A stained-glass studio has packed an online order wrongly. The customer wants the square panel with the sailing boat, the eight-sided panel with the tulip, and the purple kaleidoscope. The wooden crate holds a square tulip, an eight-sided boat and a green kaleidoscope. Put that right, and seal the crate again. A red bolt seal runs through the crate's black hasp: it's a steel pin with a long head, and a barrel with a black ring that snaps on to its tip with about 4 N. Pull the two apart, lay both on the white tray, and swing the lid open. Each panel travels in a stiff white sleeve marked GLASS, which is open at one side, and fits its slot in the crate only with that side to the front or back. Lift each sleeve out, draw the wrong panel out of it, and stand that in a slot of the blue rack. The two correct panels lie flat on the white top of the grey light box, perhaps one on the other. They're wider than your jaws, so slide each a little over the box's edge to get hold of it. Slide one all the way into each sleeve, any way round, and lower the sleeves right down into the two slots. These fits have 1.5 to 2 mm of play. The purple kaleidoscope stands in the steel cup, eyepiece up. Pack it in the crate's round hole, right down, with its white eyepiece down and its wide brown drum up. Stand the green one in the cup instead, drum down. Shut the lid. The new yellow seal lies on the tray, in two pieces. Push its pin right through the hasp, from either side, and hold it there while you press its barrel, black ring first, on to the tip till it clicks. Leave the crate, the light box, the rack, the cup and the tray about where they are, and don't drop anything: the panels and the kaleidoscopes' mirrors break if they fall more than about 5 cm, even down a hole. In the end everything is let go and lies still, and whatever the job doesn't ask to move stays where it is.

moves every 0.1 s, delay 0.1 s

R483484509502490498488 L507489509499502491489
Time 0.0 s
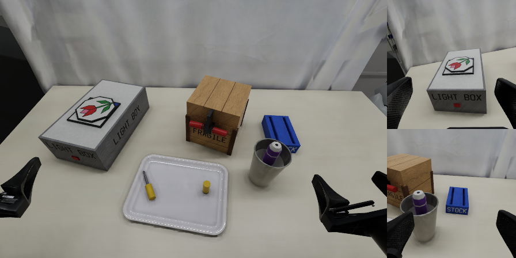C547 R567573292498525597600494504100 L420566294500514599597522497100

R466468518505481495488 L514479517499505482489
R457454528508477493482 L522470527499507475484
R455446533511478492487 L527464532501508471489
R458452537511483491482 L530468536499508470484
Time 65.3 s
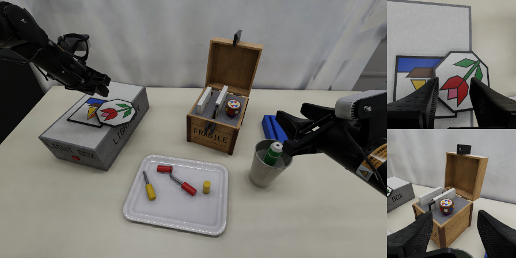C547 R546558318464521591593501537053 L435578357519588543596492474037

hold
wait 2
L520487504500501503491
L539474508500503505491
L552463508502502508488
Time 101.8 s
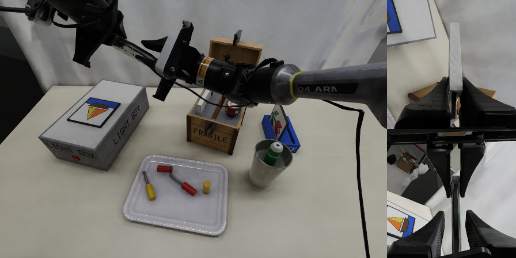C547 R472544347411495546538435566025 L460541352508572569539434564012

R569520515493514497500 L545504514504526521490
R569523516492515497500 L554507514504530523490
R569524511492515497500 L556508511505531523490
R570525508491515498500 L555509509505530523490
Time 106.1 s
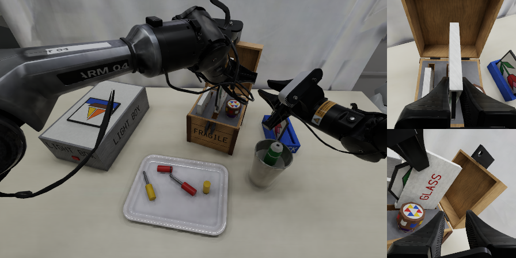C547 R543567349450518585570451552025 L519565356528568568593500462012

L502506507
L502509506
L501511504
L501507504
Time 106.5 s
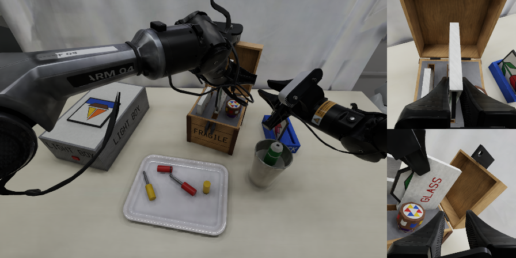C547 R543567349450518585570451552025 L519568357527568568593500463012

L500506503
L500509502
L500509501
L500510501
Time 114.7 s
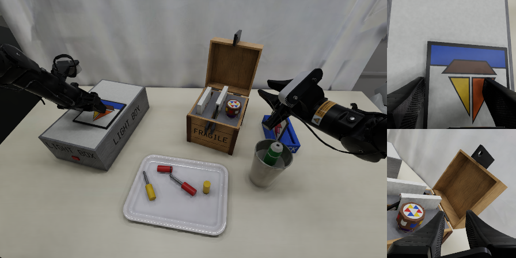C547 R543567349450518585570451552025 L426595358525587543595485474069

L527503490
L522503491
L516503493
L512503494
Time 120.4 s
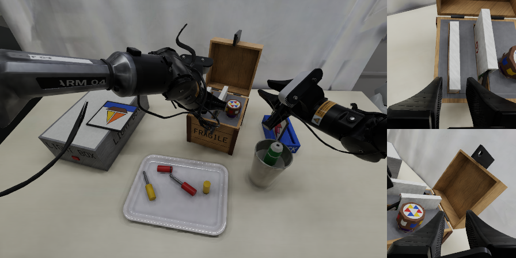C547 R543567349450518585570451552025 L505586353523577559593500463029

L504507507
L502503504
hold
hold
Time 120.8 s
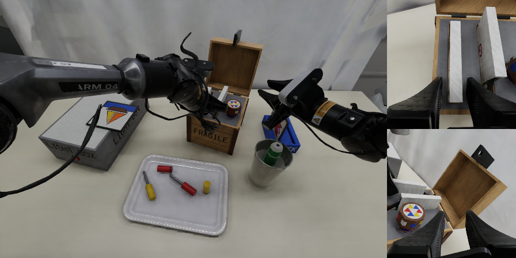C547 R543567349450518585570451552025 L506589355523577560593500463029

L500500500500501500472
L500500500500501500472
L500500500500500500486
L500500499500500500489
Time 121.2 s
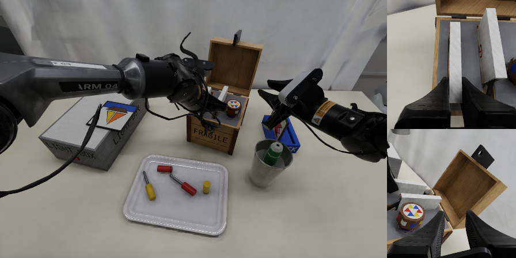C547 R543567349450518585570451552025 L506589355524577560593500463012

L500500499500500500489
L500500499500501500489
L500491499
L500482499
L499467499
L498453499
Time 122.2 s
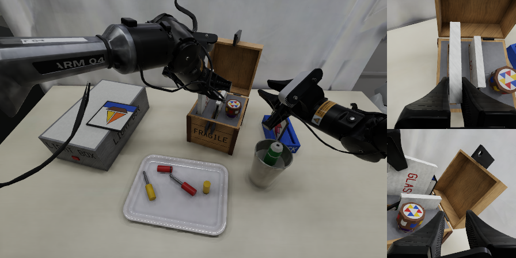C547 R542566349450518585570451552025 L506572356524577560593500463012

R483468511488511522500 L492450493510512502490
R482463511487512525500 L489455491518520504490
R480463506486511528506 L484459488524525506490
R478464502485510530506 L483462486528526506490
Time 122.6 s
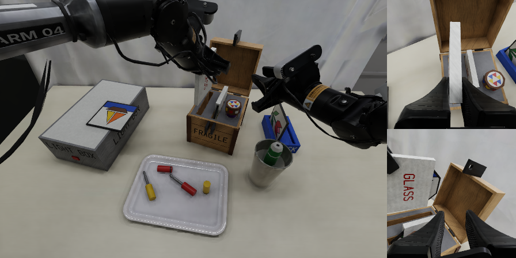C547 R536557352455517587583473549026 L504557354531570564586508450012

R476466496483509532506 L482464480531525506490
R474467491481508533500 L481465476532523506490
R471468485480506533500 L480466470534521506490
R470469480479504534500 L478467466535520507490
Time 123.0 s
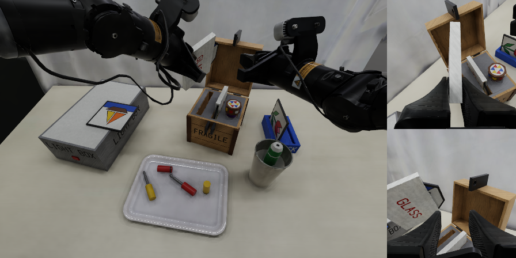C547 R528545350457518589590511541033 L497548348546552572568532434012

R467471474477502534500 L475470461536518507490
R466472470475500534500 L474472458537516508490
R464474463473498534500 L472476454538513508490
R463475458472497533500 L470478450539511508490
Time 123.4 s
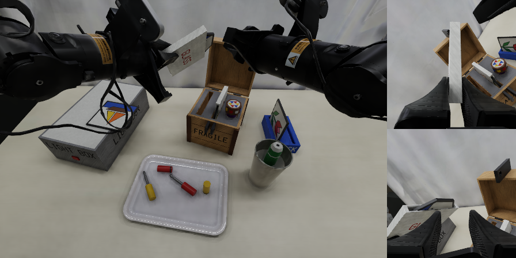C547 R517536342452522585579552531033 L488541336558528577550562440012

R463476450470494532500 L468482447539507507490
R462476445468493531500 L467485444539506506490
R463476437466490529500 L465489441540503506490
R465476432465489528500 L463492439539501505490
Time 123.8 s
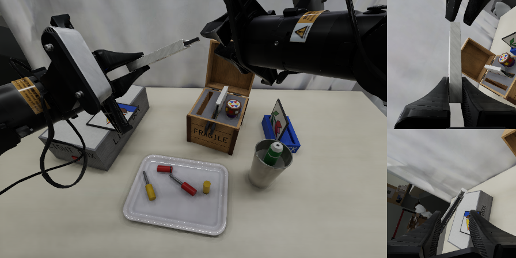C547 R505528326439528574553584512033 L477537319565501576537587467012

R477484452476492518500 L476493458527500503490
R488491474487495509500 L488493478515500501490
R496497492496498502500 L496493493506500499490
R499498497 L498495497
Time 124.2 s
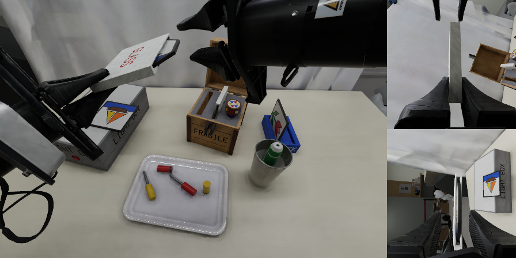C547 R498523312428531562534594493033 L470536307566483573533594491012

R499497498 L499497498
R500498499 L499498498
R500498499 L499498498
hold
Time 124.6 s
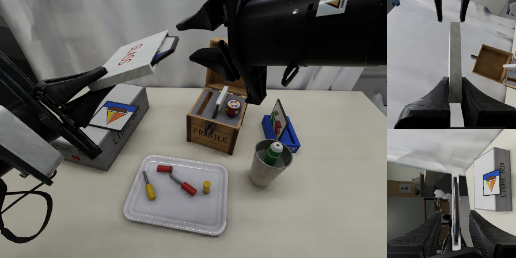C547 R498523312428532561534594492033 L470535306566482573534594493012

hold
hold
hold
hold
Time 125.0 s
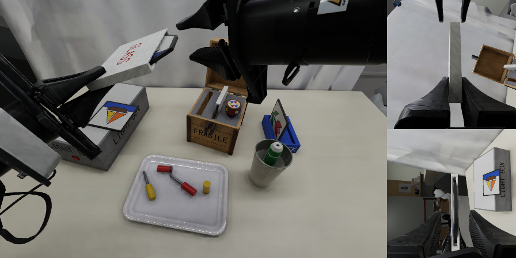C547 R498523312428532561535593493033 L469534306566481573534594493012

R490504507
R481509514500501501500
R476511518
R476512519
R483507514
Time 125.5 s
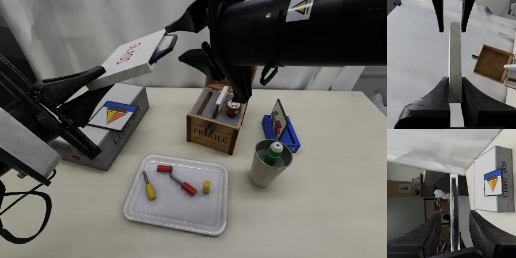C547 R493525315428532561534594492033 L469534306566481573535594493012

R489503509
R494501505
R496501504
R497502503501500501466
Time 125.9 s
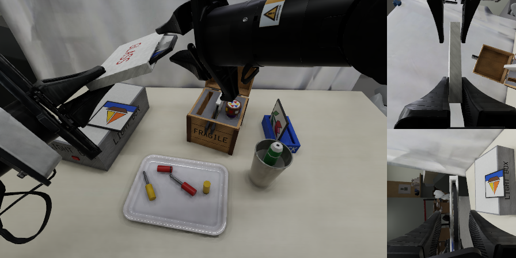C547 R490526317428532562534594492033 L469534306566481573535594493012

R497501503501500501466
R497502503501500501480
R497503503500500500495
R498502502
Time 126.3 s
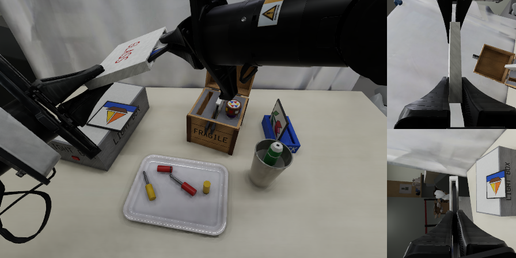C547 R490526318428531562534594493005 L469534306565480573535593493012

R499502501 L501501499
R507499501 L502501499
R514496500 L502501499
R525493498
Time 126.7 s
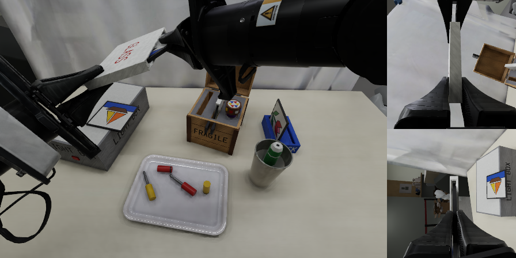C547 R490526318427531561534594493005 L469534306565481573535593493012

R536489497
R544485496
R547484496
R547483495
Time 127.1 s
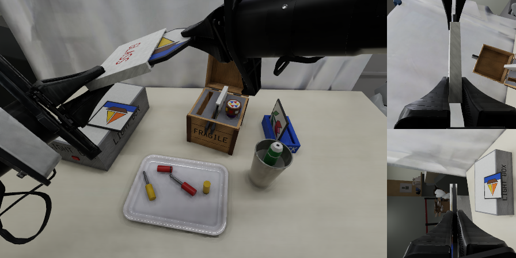C547 R501522317427531561534594492005 L469535306566481573535593493012

R547483494
R537471494
R526460490
R519463498502499495495
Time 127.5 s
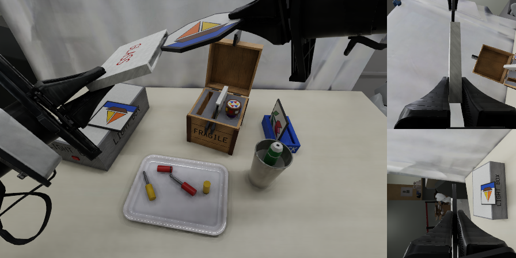C547 R513517318428531563533594492005 L469535306566481573535594493012

R518473508502501490495
R522498524502504483495
R528518534501505478495
R534532539501506475495
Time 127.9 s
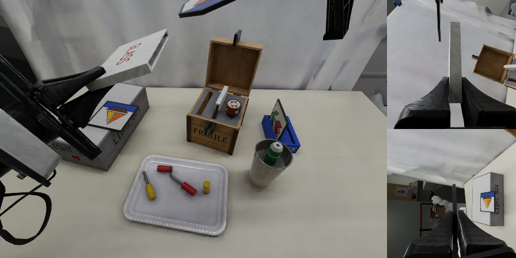C547 R519508323433535565542590495005 L469535306566481573535594493012

R536537540502505473495
R540540539502505471495
R543541539502504470495
R547542537500503470495
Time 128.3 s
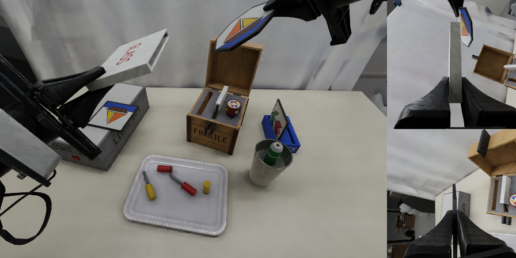C547 R530521337449551569566575492005 L469535306566481573535594493012

R550541534500502470495
R554541529498501471495
R556540526497500471495
R557540522496499472495
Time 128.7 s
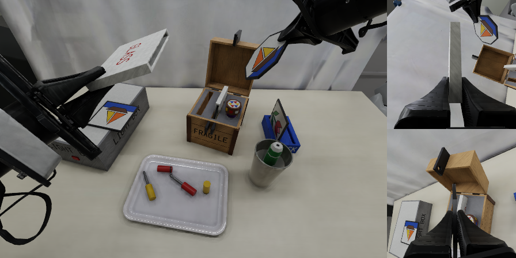C547 R546537349469566568586550490005 L469535306566481573535594493012

R558541518494498472495
R557541515494497474495
R556542513493497475495
R552545511493497477495
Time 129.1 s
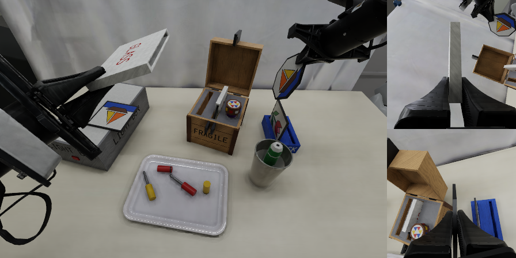C547 R563552356488577563597523491005 L469535306566481573535594493012

R549548508493497479495
R534554504495498485495
R521558500497499491495
R510552499499499496495
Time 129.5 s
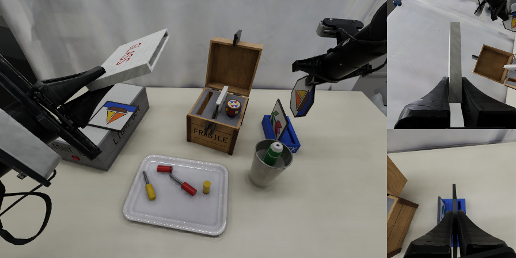C547 R576573358502583556600502494005 L469535306566481573535594493012

R506544499
R505524500
R504508500
R503499499
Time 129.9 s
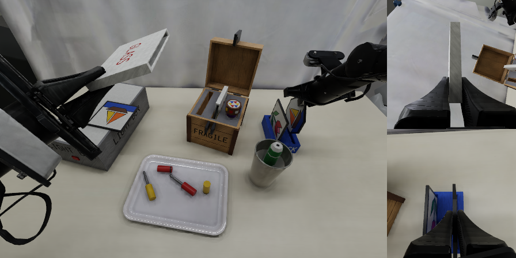C547 R577584358502583556600501495005 L469535306566481573535594493012

R503497498
R503497497
R503497497
R502497497
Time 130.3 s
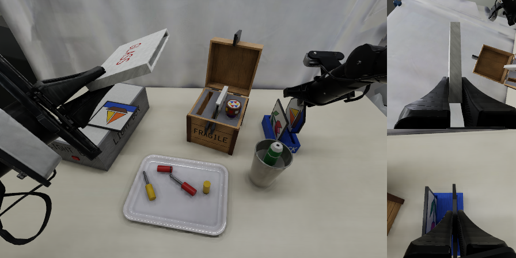C547 R578585358503583556600500495005 L469535306566481573535594493012

R501498498
R501497498
R500498498
R500499499
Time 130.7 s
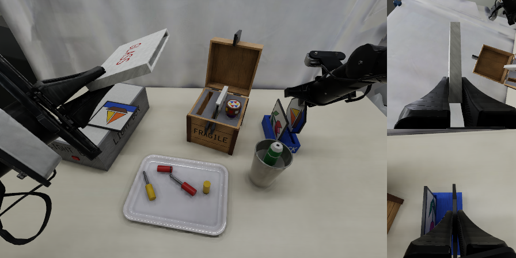C547 R578584358503582557600500495005 L469535306566481573535594493012

hold
hold
hold
hold
hold
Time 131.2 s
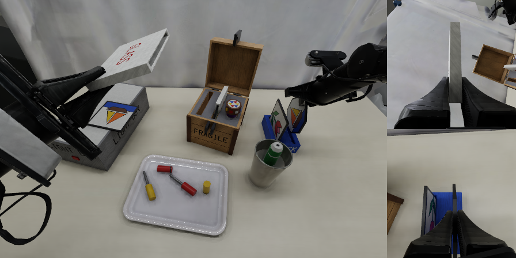C547 R578584358503583556600500495005 L469535306566481573535594493012

hold
R500499499502500500495
R501499498504500500495
R501499498504500500495
R501497501504501500495
R500496503504500499495
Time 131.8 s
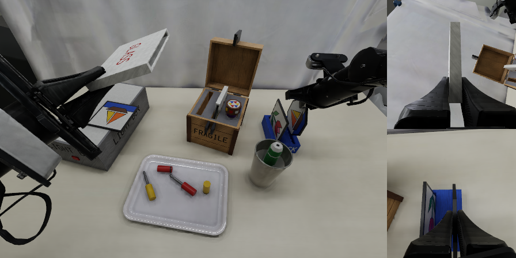C547 R578585356503582557600501494005 L469535306566481573535594493012

R500496504503500499495
R500500504
R500503503
R500505503
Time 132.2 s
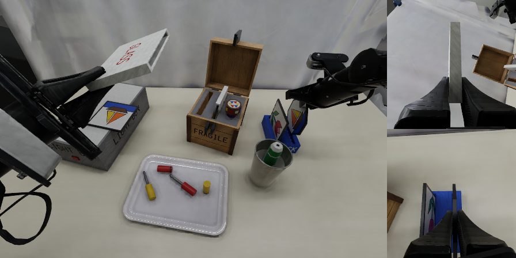C547 R578584357503581558600501494005 L469535306566481573535594493012

R499508502
R499509502
R500510502
R500511502
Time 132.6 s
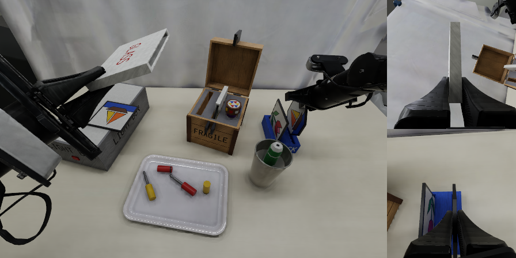C547 R578586357503580559600501494005 L469535306566481573535594493012

R500513502
R499512502
R499512502
R499513503
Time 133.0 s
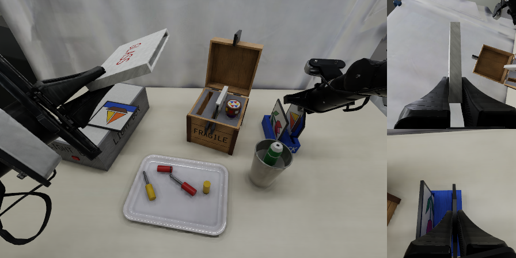C547 R578588357503580560600501494005 L469535306566481573535594493012

R499512503
R499512502
R500512502
R500512502
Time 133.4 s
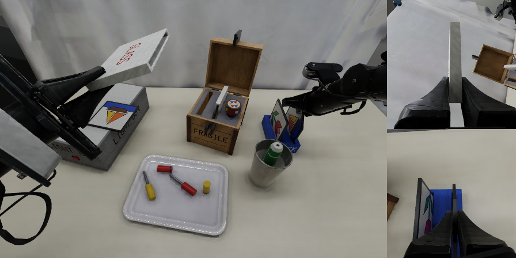C547 R578590357503580560600501493005 L469535306566481573535594493012

R499509502
R499507502
R499505501
R499505501
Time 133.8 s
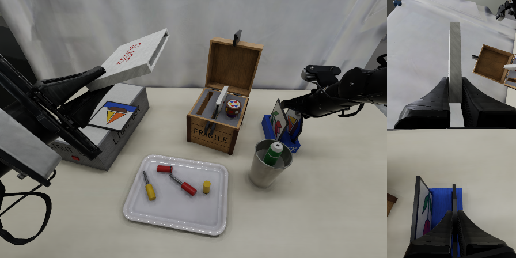C547 R578592357503580560600501493005 L469535306566481573535594493012

R499505501
R499504502
R499504501
R500502501
hold
